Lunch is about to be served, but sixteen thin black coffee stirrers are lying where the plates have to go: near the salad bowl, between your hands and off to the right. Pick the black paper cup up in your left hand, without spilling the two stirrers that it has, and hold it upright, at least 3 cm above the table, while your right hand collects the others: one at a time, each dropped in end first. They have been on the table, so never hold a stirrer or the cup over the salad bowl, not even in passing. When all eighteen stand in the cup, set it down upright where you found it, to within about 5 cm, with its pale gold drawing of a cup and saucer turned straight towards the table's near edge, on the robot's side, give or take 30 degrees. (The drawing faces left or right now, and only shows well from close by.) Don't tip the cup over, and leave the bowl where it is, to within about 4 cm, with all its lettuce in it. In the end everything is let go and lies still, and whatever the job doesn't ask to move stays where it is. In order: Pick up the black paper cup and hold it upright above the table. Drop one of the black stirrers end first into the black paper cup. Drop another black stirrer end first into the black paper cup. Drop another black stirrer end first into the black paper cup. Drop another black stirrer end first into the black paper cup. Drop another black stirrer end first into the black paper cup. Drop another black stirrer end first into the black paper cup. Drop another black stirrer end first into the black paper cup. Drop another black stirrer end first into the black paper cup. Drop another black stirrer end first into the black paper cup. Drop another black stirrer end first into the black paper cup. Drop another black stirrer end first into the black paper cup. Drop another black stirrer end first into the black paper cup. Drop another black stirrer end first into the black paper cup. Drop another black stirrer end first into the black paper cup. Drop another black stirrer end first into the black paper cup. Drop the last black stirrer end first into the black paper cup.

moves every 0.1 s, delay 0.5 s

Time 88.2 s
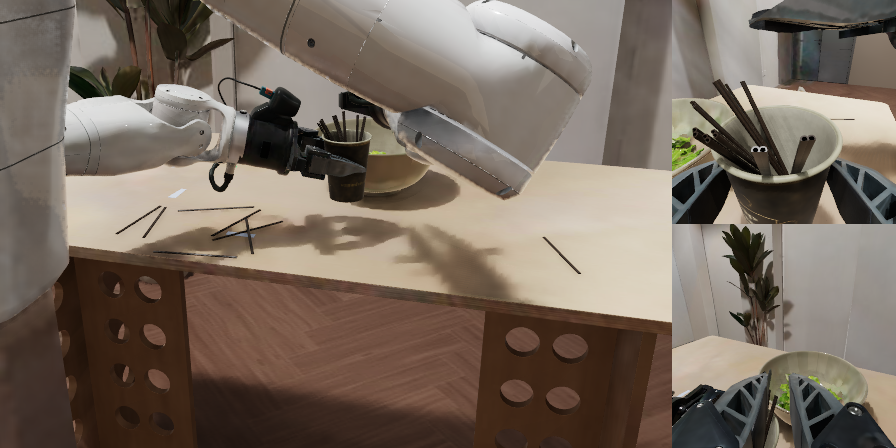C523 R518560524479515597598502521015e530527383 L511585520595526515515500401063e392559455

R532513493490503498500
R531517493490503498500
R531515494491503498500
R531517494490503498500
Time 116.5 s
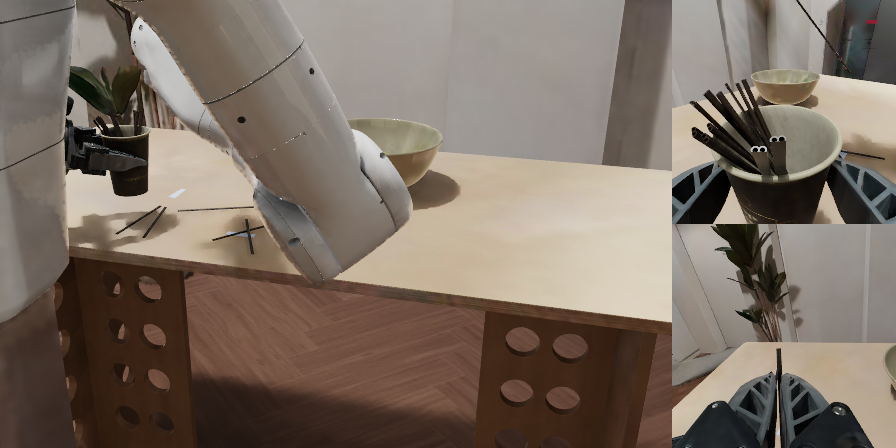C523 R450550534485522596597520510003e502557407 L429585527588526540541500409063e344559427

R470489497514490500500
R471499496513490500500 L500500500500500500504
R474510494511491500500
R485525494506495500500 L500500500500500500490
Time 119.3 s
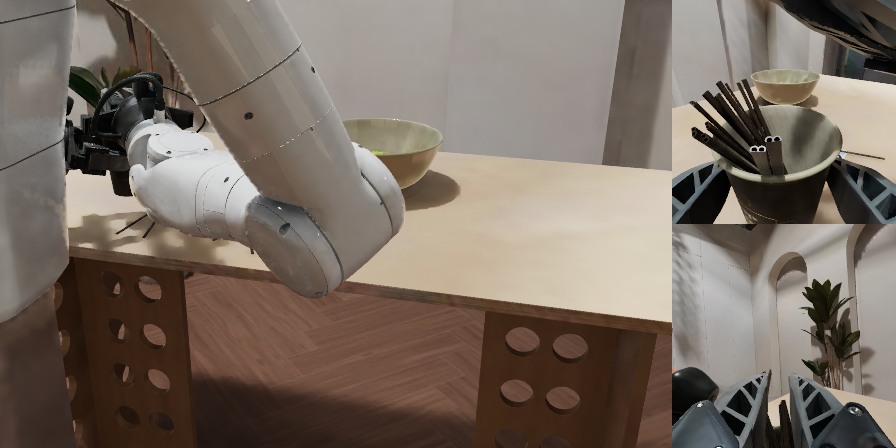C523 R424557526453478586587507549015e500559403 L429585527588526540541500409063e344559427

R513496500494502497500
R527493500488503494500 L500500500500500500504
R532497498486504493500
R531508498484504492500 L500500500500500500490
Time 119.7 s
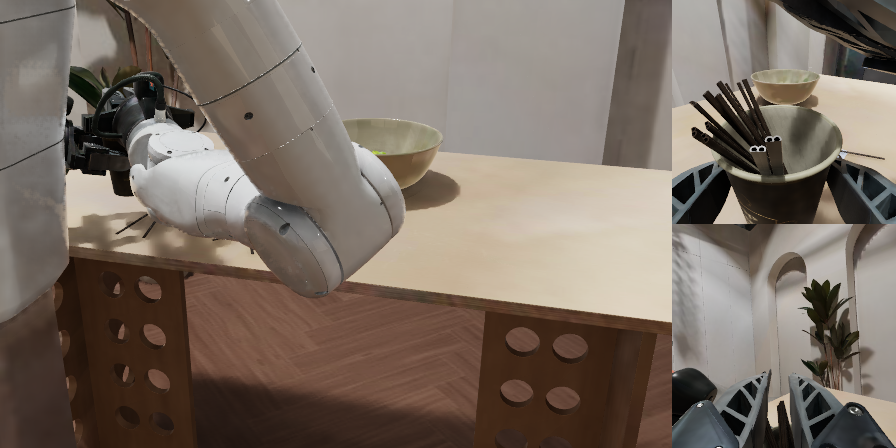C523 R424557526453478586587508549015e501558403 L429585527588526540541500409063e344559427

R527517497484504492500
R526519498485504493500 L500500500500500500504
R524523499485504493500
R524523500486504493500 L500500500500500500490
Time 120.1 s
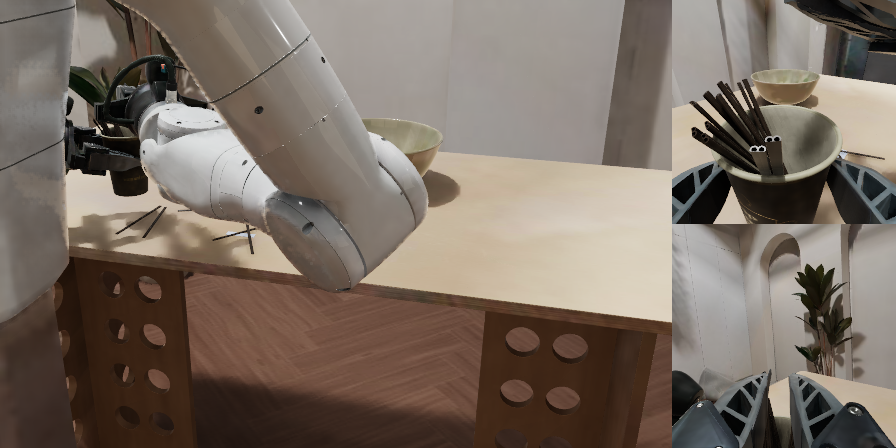C523 R431557526456491589589509545015e506556401 L429585527588526540541500409063e344559427

R522524500486504493500
R521525500486504493500 L500500500500500500504
R521524500486503494500
R521525500486504494500e495504506 L500500500500500500490
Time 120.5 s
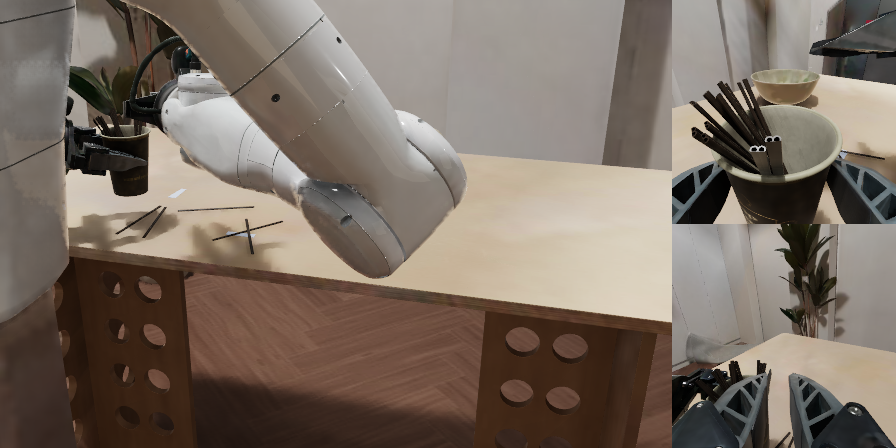C523 R442565525462518591592510537015e512551399 L429585527588526540541500409063e344559427

R522525501486504493500e493505508
R518525500486504495500 L500500500500500500504
R519525502487504495500
R518526502487504494500 L500500500500500500490
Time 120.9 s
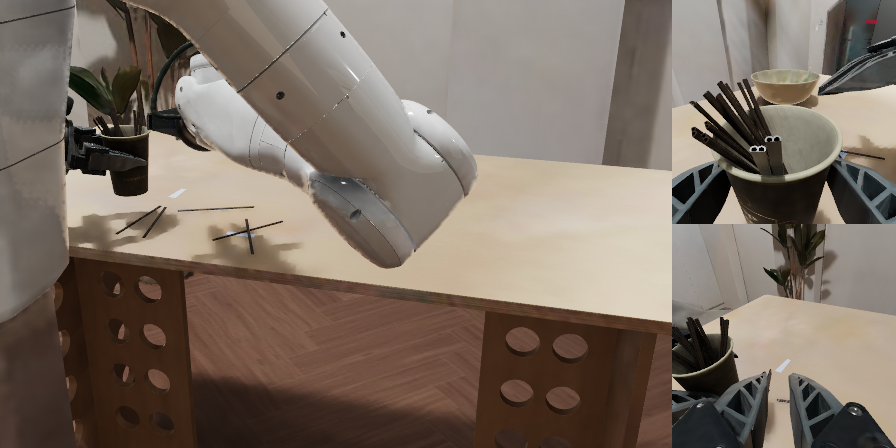C523 R451576525469541586595508530015e514550400 L429585527588526540541500409063e344559427

R511514502493502497500
R507511503495501498500e504495511 L500500500500500500504
R508517500493501497500e505494513
R511519501493502496500 L500500500500500500490
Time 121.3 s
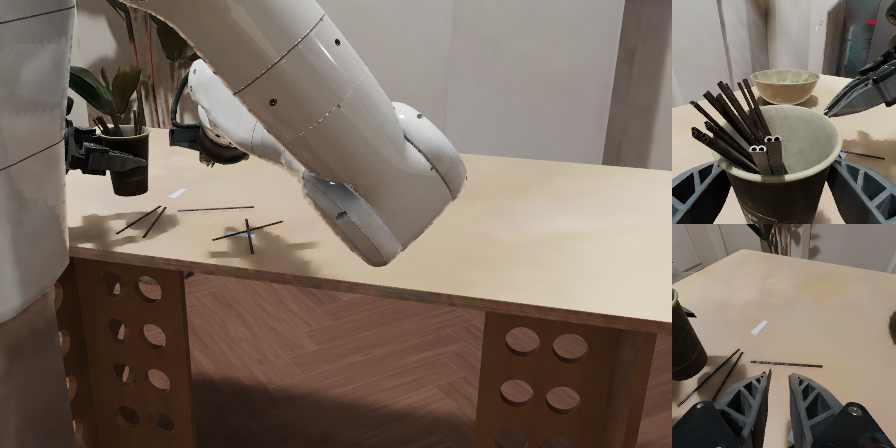C523 R460588524479561577597505523015e512551403 L429585527588526540541500409063e344559427

R506510501496501498500
R501509500 L500500500500500500504
R500510500499500499500e507493507
R501512499498500499500e508491508 L500500500500500500490
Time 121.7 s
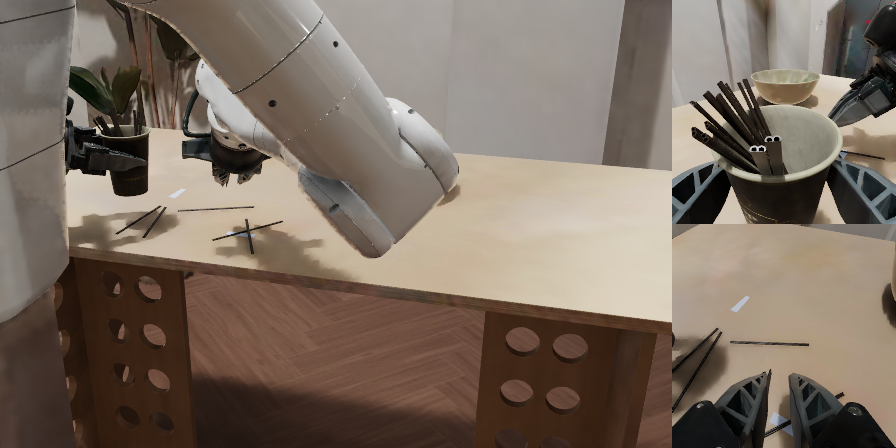C523 R465595524484571569598503520015e511551408 L429585527588526540541500409063e344559427

R504508501
R503507501499500499500 L500500500500500500504
R501509499
R500508499498500499500 L500500500500500500490
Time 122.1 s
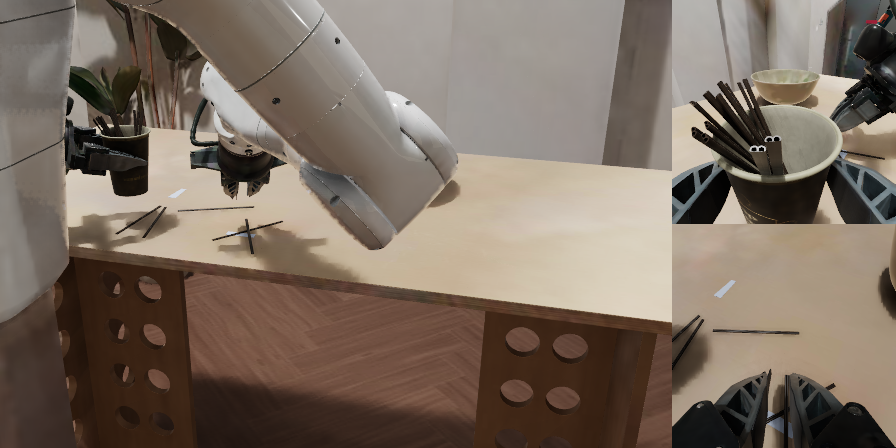C523 R467600524487574566598501518015e512550410 L429585527588526540541500409063e344559427

R499507499e505494507
R498504500e506493506 L500500500500500500504
R503501501
L500500500500500500490
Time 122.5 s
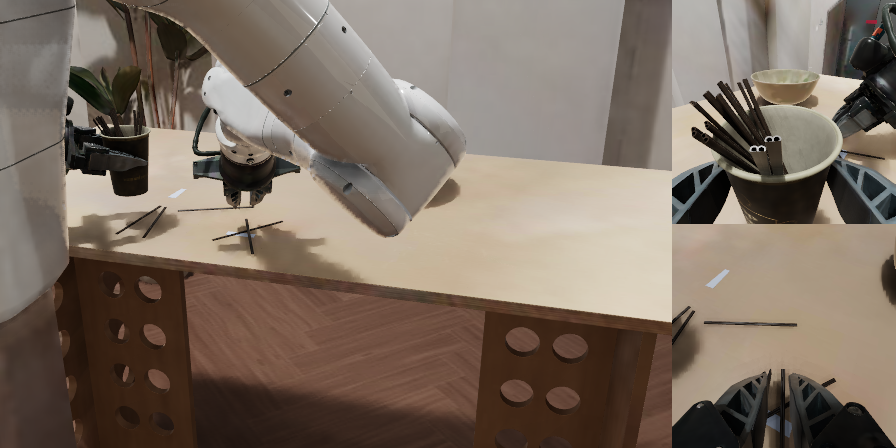C523 R469604524488576564598500517015e514548412 L429585527588526540541500409063e344559427

hold
L500500500500500500504
hold
L500500500500500500490
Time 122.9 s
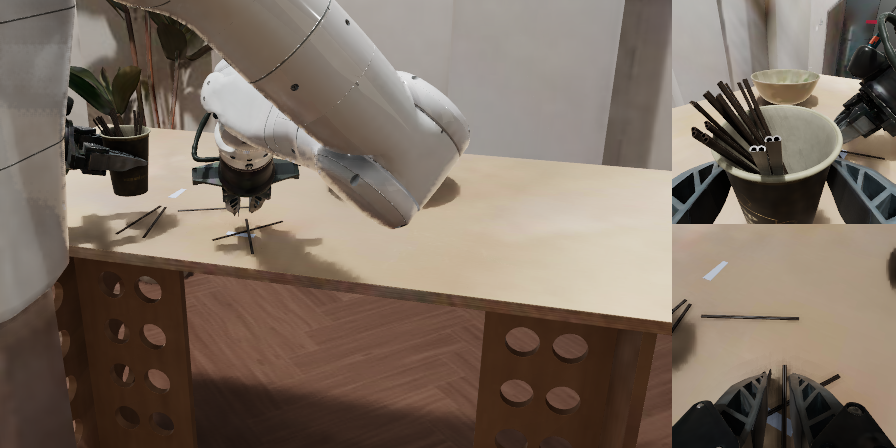C523 R469606524489577563598500517015e515547414 L429585527588526540541500409063e344559427

hold
R500507497 L500500500500500500504
R501513495500502500500
R501514495 L500500500500500500490
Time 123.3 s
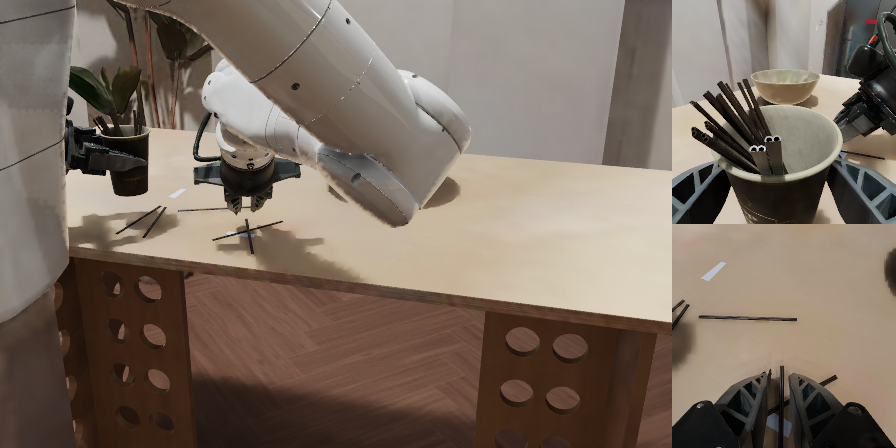C523 R469606524489577563598500517015e515546414 L429585527588526540541500409063e344559427

R500511497
R498505499500500501490 L500500500500500500504
R498503499499499501490
R499503498 L500500500500500500490
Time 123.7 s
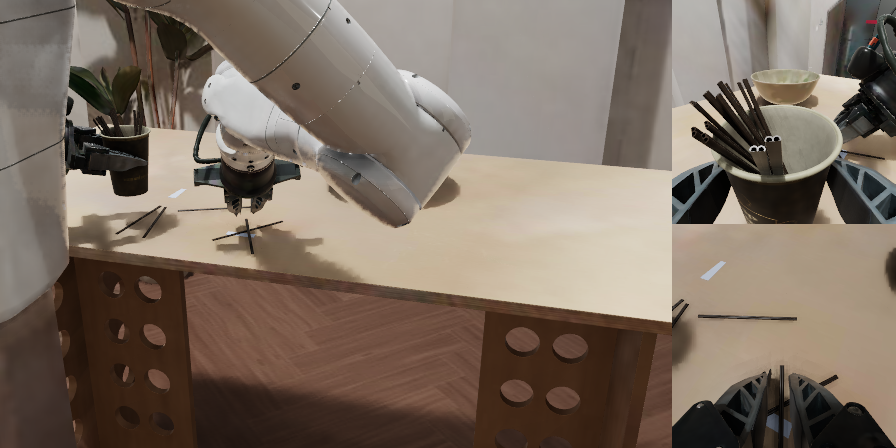C523 R469607524489576564599500517015e515547413 L429585527588526540541500409063e344559427

R500503498
R500503498 L500500500500500500504
R500503498
R500493498 L500500500500500500490
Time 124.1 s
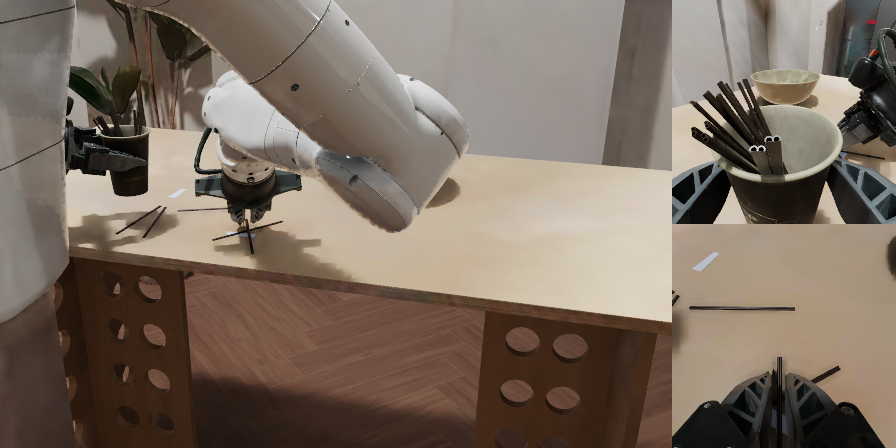C523 R469610523490576564599500516006e515547413 L429585527588526540541500409063e344559427

R500483498
R490464502509500501500 L500500500500500500504
R479451506518501502500e506497488
R482470500512500502500e504498492 L500500500500500500490
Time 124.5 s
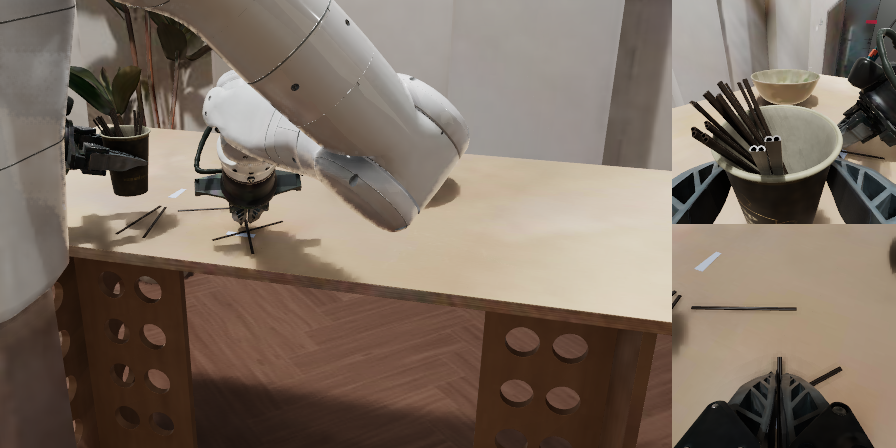C523 R469610523489576564599501516003e515547413 L429585527588526540541500409063e344559427

R493491498503499501500
R501497501 L500500500500500500504
R500496502
R500496502 L500500500500500500490
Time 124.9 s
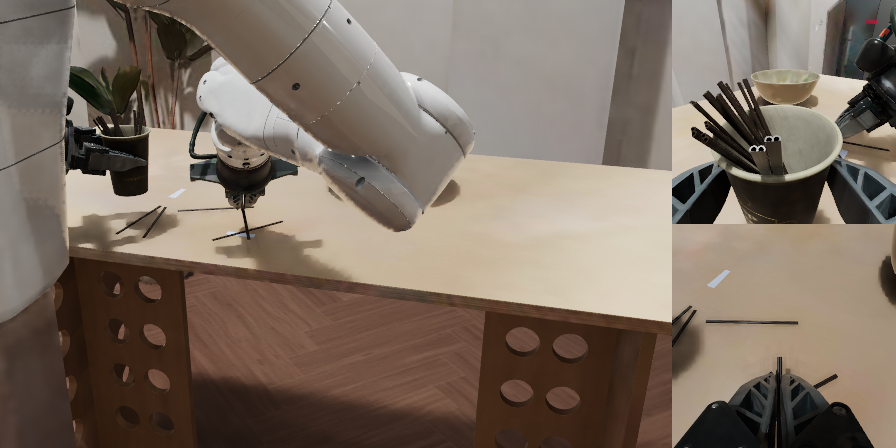C523 R467601523489572569599500516003e516547411 L429585527588526540541500409063e344559427

R500496502
R500496502 L500500500500500500504
R500498501
L500500500500500500490
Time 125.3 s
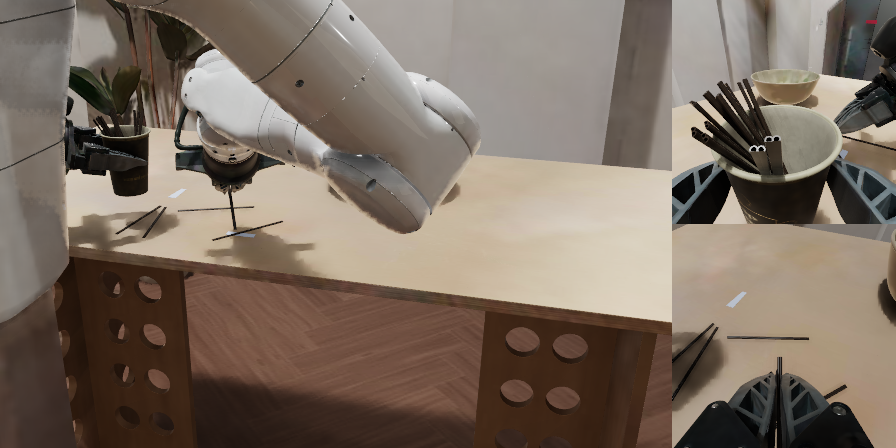C523 R464597522488568572599500516003e517546409 L429585527588526540541500409063e344559427

hold
L500500500500500500504
R491483499507497503500
R482466497514494506500 L500500500500500500490
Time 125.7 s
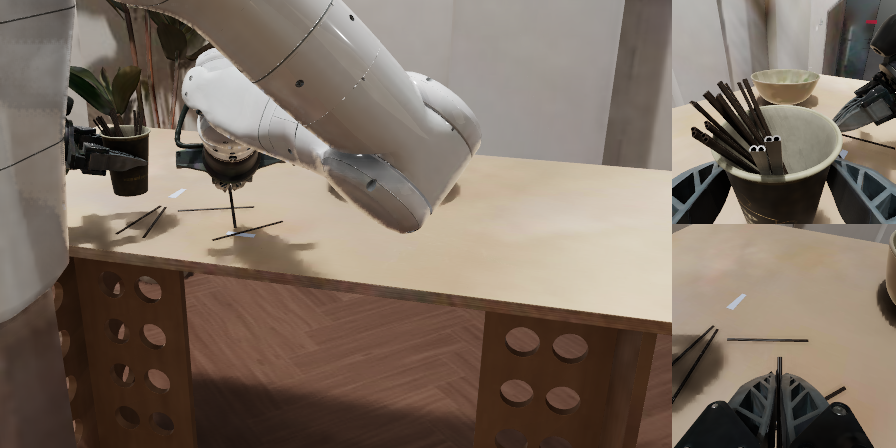C523 R464596523488567573599500516003e517546410 L429585527588526540541500409063e344559427

R479462493515492507500
R479464492515492507500 L500500500500500500504
R480464493515492507500
R479465492515492507500 L500500500500500500490
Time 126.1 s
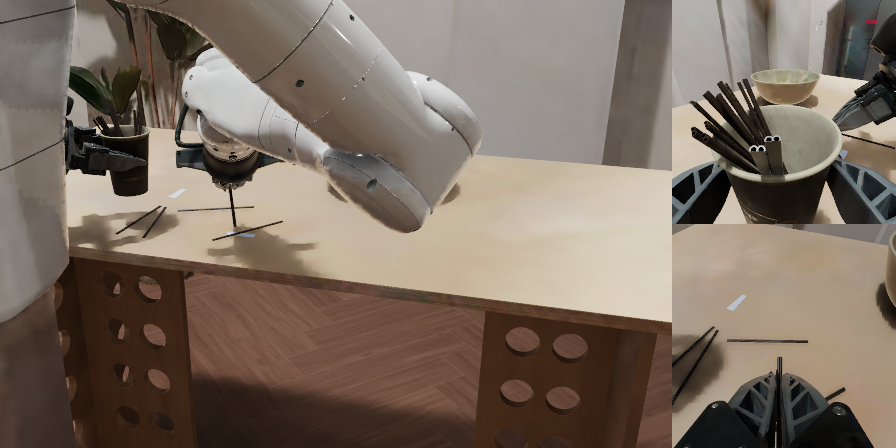C523 R463594523487565574599501517003e517546409 L429585527588526540541500409063e344559427

R479465493515492507500
R478466494514492507500 L500500500500500500504
R478466496515493507500e496505493
R477466498515493507500e493509496 L500500500500500500490
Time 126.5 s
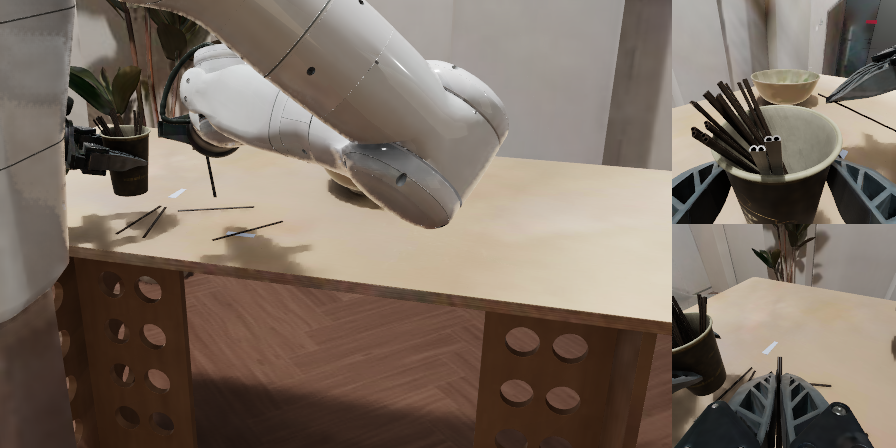C523 R454577523472544585596506528003e521542403 L429585527588526540541500409063e344559427

R476468501515493508500
R476468504515492508500 L500500500500500500504
R474473508515492507500
R472475513515493507500 L500500500500500500490
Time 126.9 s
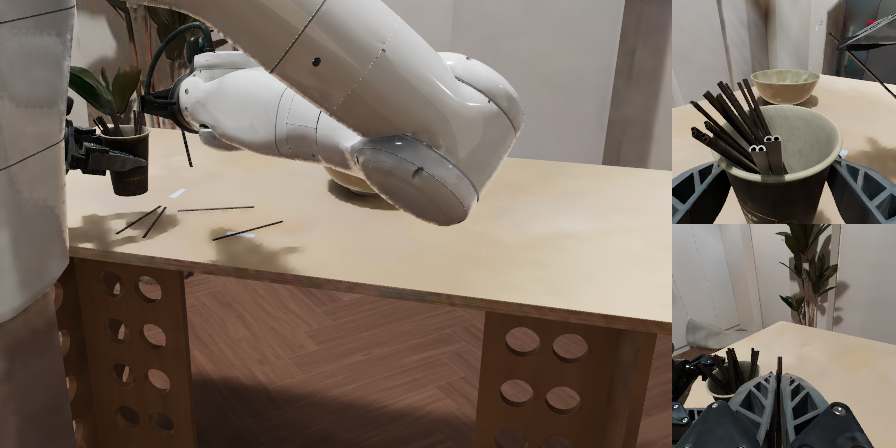C523 R445561521459520589591507541003e523541400 L429585527588526540541500409063e344559427

R472481517514494507500
R473484520513494507500 L500500500500500500504
R477499520511494506500
R481511519510495505500 L500500500500500500490
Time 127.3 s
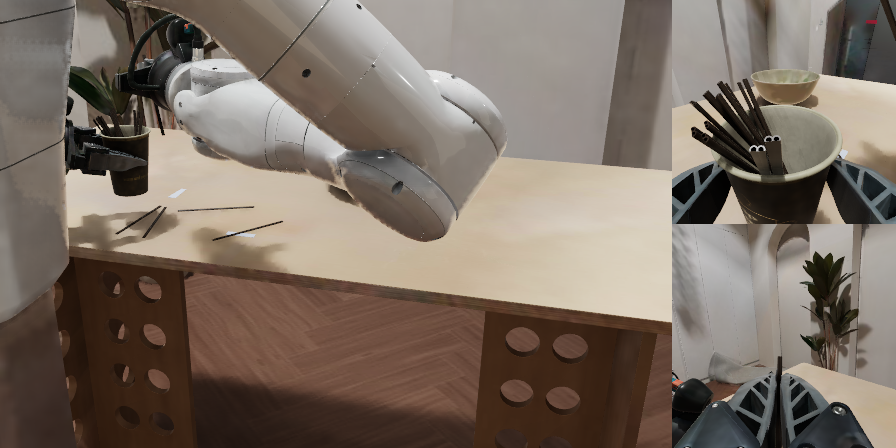C523 R436547521448495585585506552003e519545401 L429585527588526540541500409063e344559427

R491523512505498502500
R499524505 L500500500500500500504
R503521501
R501515500e493505496 L500500500500500500490
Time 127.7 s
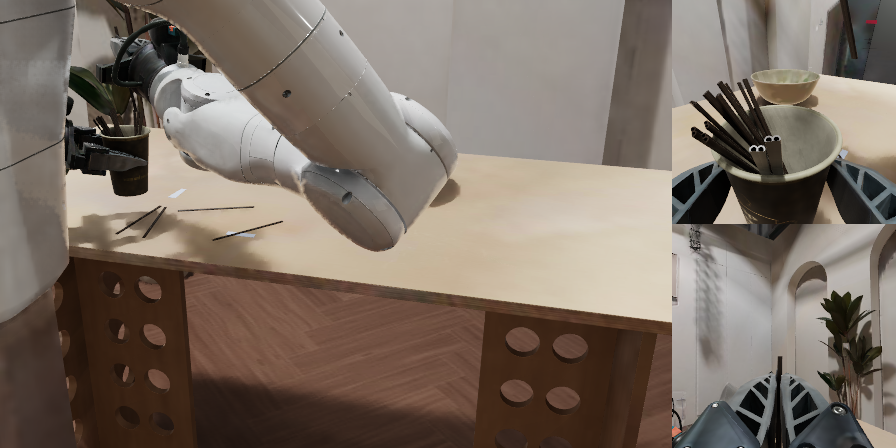C523 R426540527442473577579502561003e511551410 L429585527588526540541500409063e344559427

R500512499e493505496
R501511500 L500500500500500500504
R501512500
R501509500 L500500500500500500490
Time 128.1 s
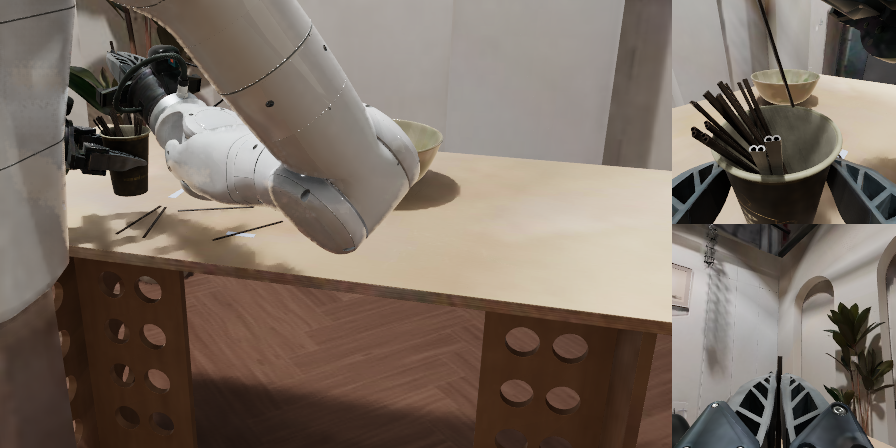C523 R423547531441465573578499563003e504554416 L429585527588526540541500409063e344559427

R500509500
R500507500 L500500500500500500504
R499502499499499501513
R498496499499500501513 L500500500500500500490
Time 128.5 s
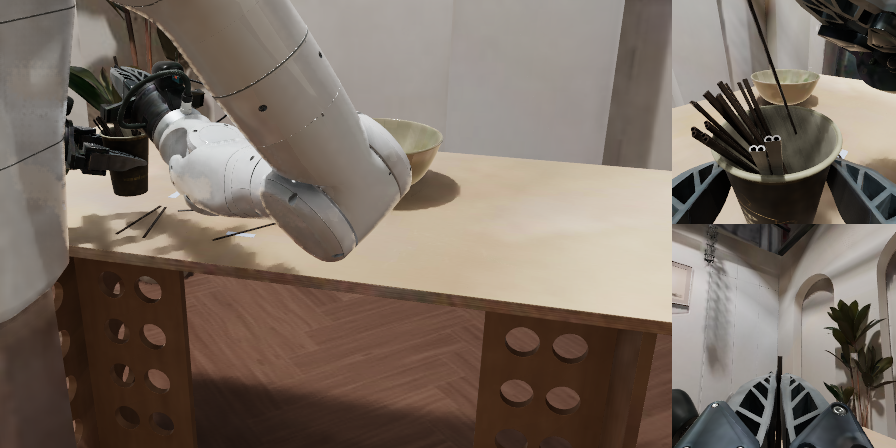C523 R424551531440466573577500563003e502555415 L429585527588526540541500409063e344559427

R499496500500500500508
L500500500500500500504
hold
L500500500500500500490
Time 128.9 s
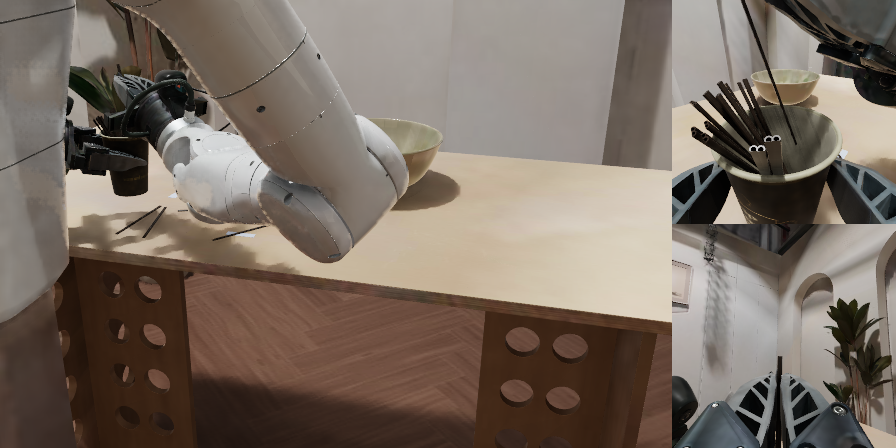C523 R425554531440466573577500563005e502556415 L429585527588526540541500409063e344559427

hold
R508498497498496493500 L500500500500500500504
R515495493497492486500
R521493492498491483500 L500500500500500500490
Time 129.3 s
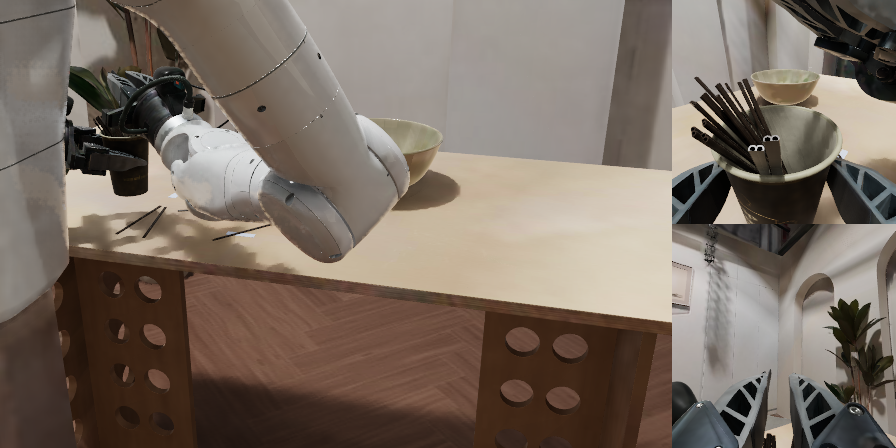C523 R424553531440466572577500564015e502555415 L429585527588526540541500409063e344559427

R520496492498491483500
R518502493498490484500 L500500500500500500504
R517506495498490484500
R516511496498491483500
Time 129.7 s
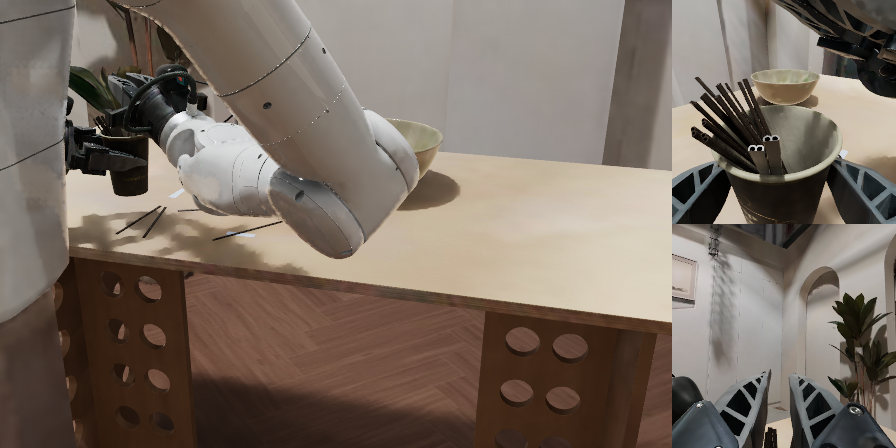C523 R425553530435472571574497567015e506553414 L429585527588526540541500409063e344559427

R515513495498491483500 L500500500500500500490
R514515495498491483500
R514515496498491483500 L500500500500500500504
R513515496497490484500
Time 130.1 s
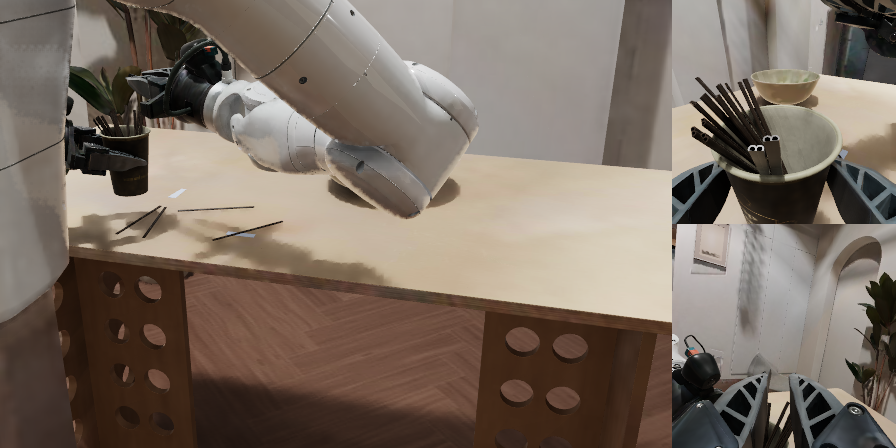C523 R432553526421491561561484577015e518544414 L429585527588526540541500409063e344559427

R513516497497490484500 L500500500500500500490
R513517497498491483500
R512516497498491484500 L500500500500500500504
R511516496497490484500
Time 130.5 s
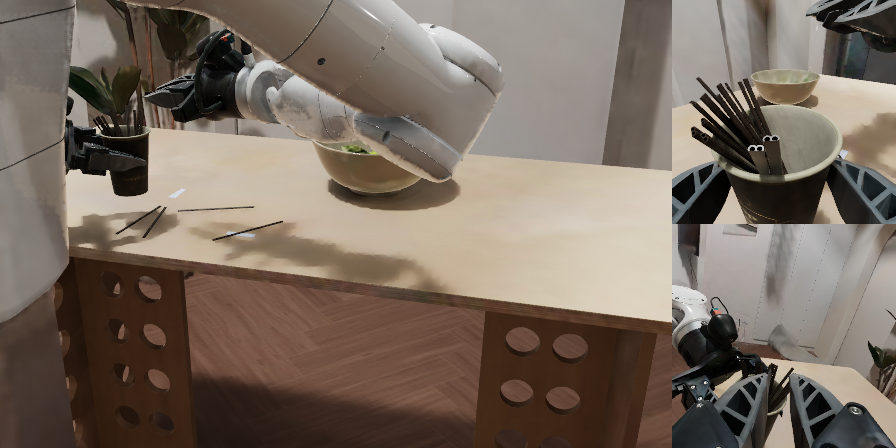C523 R437560523414513549545475586015e523536417 L429585527588526540541500409063e344559427

R510517497497490484500 L500500500500500500490
R510516497498490484500e495493518
R510517497498490484500 L500500500500500500504
R509516497497490484500
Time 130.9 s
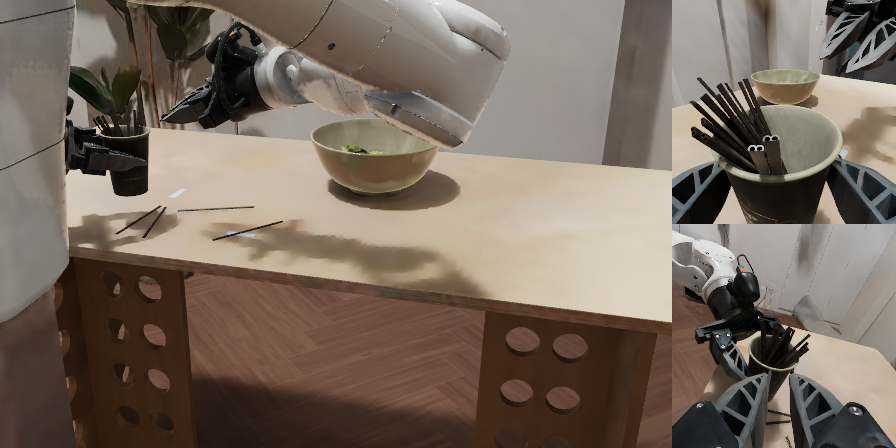C523 R443567521414536535526470592015e525531423 L429585527588526540541500409063e344559427

R509517496497490484500 L500500500500500500490
R509516497498490484500
R510517496498490484500 L500500500500500500504
R509517496497490484500
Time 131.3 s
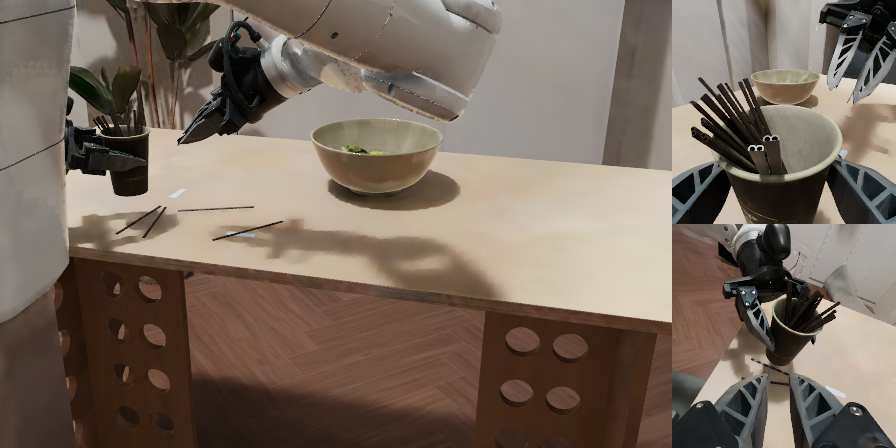C523 R448576518421557521505471596015e524527429 L429585527588526540541500409063e344559427

R509518496497490484500 L500500500500500500490
R509519496497490484500
R509521495497489484500 L500500500500500500504
R508522496497490485500
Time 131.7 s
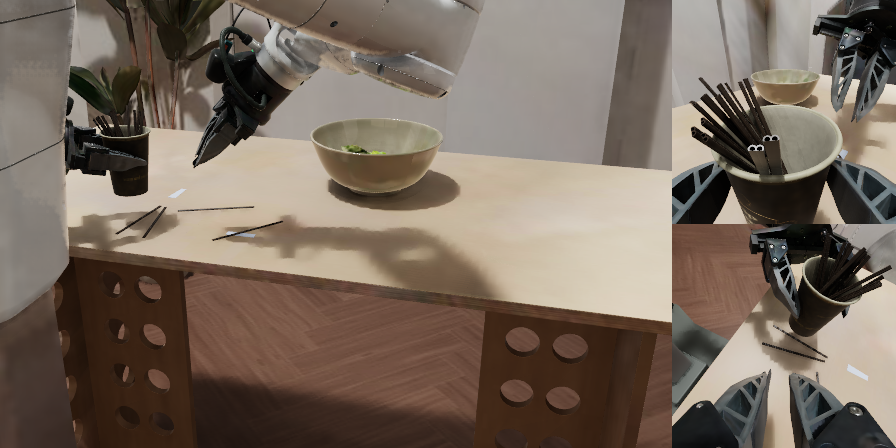C523 R453583516434575508485477596015e521523437 L429585527588526540541500409063e344559427

R506520497498492487500 L500500500500500500490
R505516497498493490500e490489514
R502514497499495494500e493489511 L500500500500500500504
R503511501500497495500
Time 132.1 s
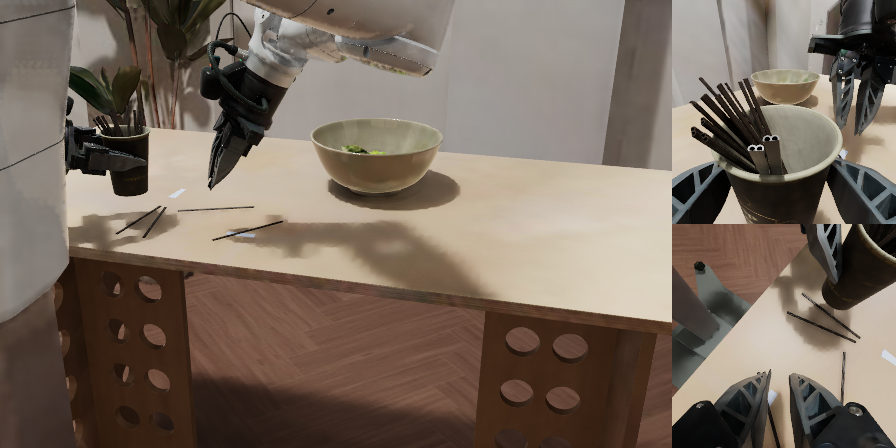C523 R458592514453588496467487594015e517520444 L429585527588526540541500409063e344559427

R502509500500498497500
R500508500 L500500500500500500490
R500509499500499498500
R500509498e495495506 L500500500500500500504
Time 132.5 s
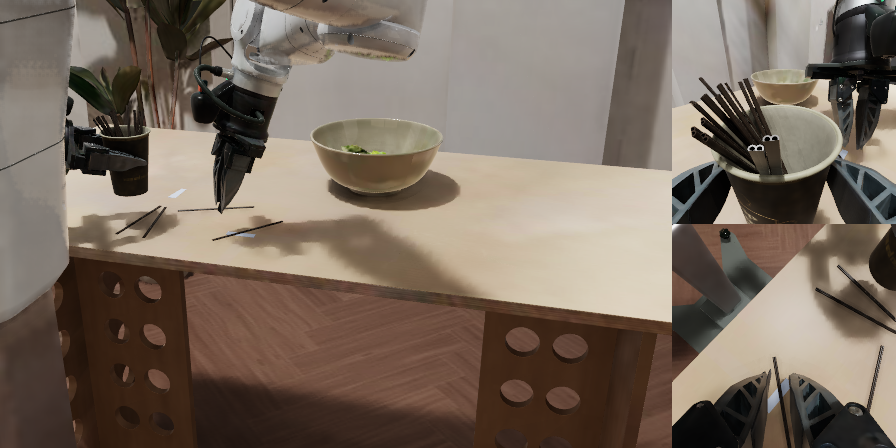C523 R461600512469594488456497590015e512518449 L429585527588526540541500409063e344559427

R499509499499499498500e495494506
R502506501500498497500
R499503501 L500500500500500500490
hold
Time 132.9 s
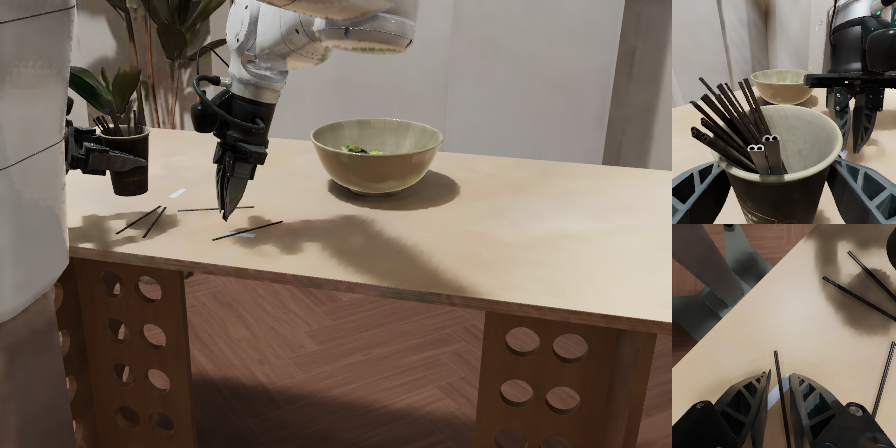C523 R462603512473595488454498589015e511517451 L429585527588526540541500409063e344559427

L500500500500500500504
hold
R500507501 L500500500500500500490
R501513501500501500500
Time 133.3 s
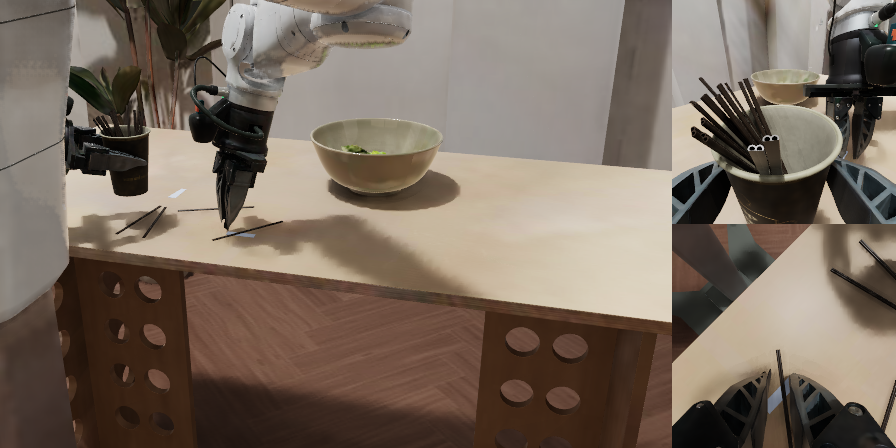C523 R462606512475596487453500588015e509516453 L429585527588526540541500409063e344559427

R501514499 L500500500500500500504
R500511498
R499506499500500500489 L500500500500500500490
R499503499500500500489
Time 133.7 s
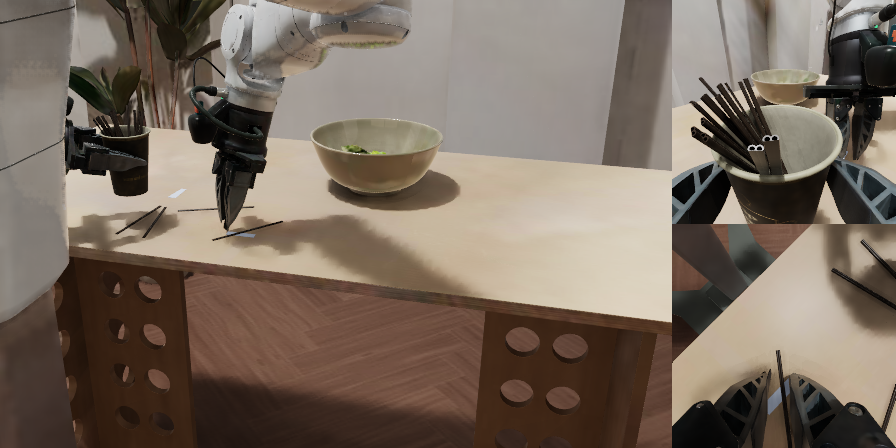C523 R462606512476596487452500588015e509516453 L429585527588526540541500409063e344559427

R499503498 L500500500500500500504
R499503498
R500503498
R500503498 L500500500500500500490
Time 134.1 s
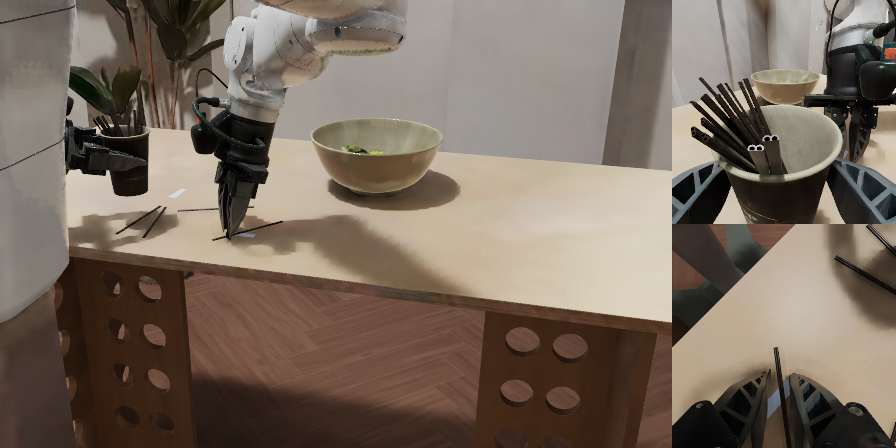C523 R463610512475596487453500588012e508518453 L429585527588526540541500409063e344559427

R500493498
R500483498 L500500500500500500504
R491466505496500507500
R481455512492500514500e489484513
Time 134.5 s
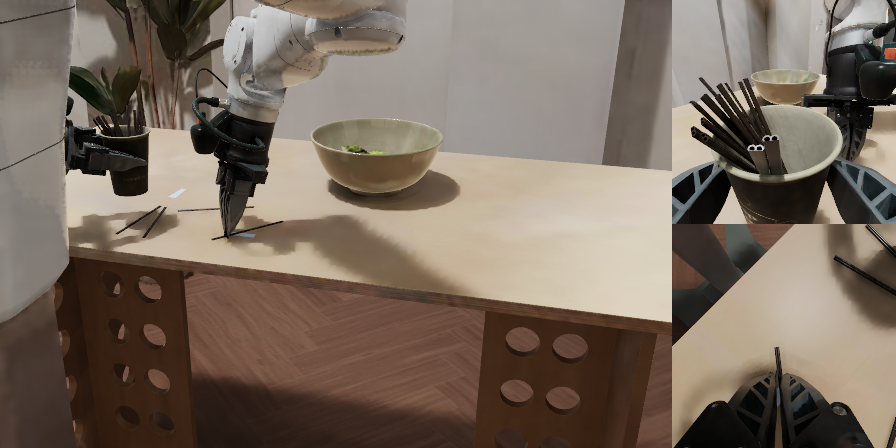C523 R463610512475596487453500588003e508517453 L429585527588526540541500409063e344559427

R487471512496501509500e490488511 L500500500500500500490
R498490507
L500500500500500500504
hold
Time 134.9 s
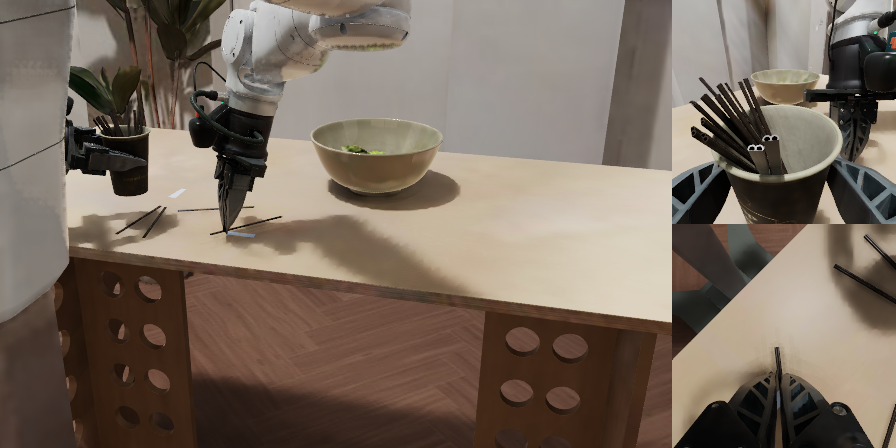C523 R462605511474595485453501588003e509516453 L429585527588526540541500409063e344559427

hold
R496490502500506506500 L500500500500500500490
R491479504501512512500
R490474505502514514500 L500500500500500500504
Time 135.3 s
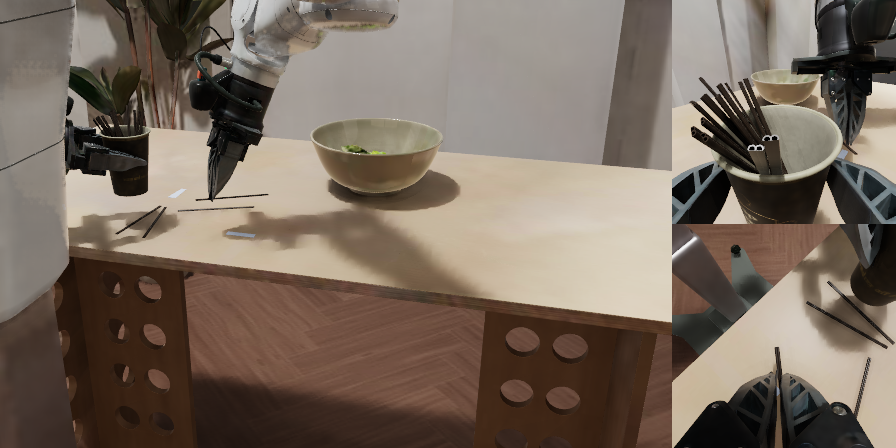C523 R458596514464591481453500588003e506513456 L429585527588526540541500409063e344559427

R491475503502514514500
R490474503502514515500
R491474503501514514500 L500500500500500500490
R491475503501514514500e519501479
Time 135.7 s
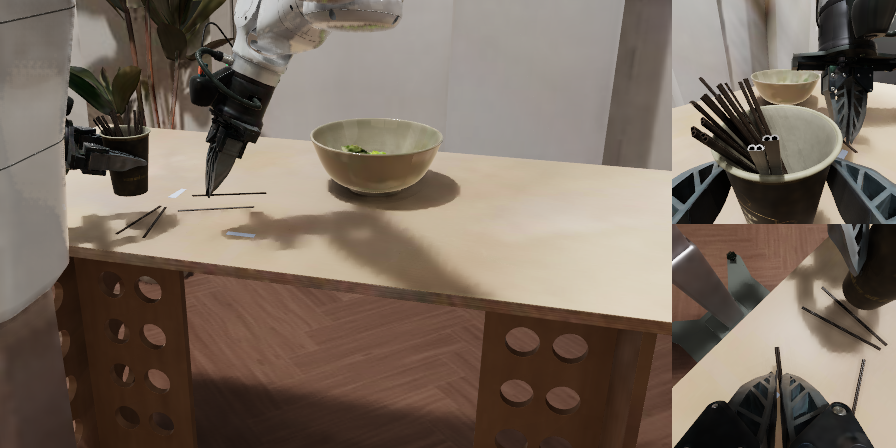C523 R456593515458589483458497591003e509513454 L429585527588526540541500409063e344559427

R490475504502514514500 L500500500500500500504
R492475503501515514500
R490475503501514514500
R490476503501514514500 L500500500500500500490
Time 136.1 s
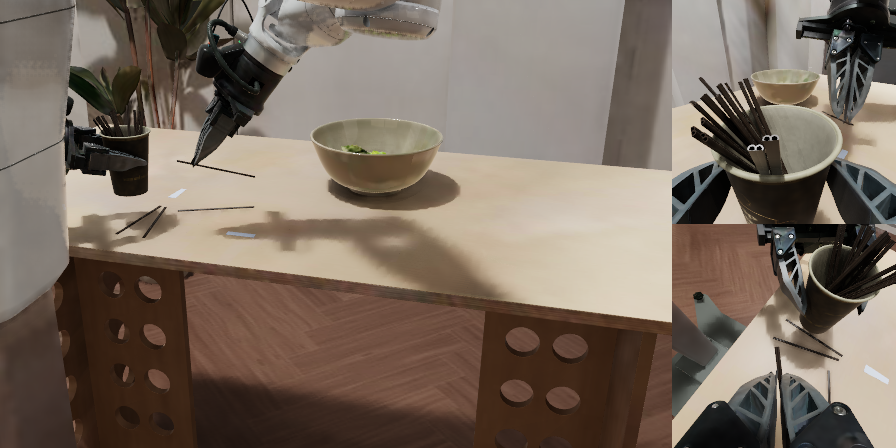C523 R451582517438579496479488597003e517513447 L429585527588526540541500409063e344559427

R489476502501514514500
R489477502501514514500 L500500500500500500504
R488477502501514515500
R487478502501514515500
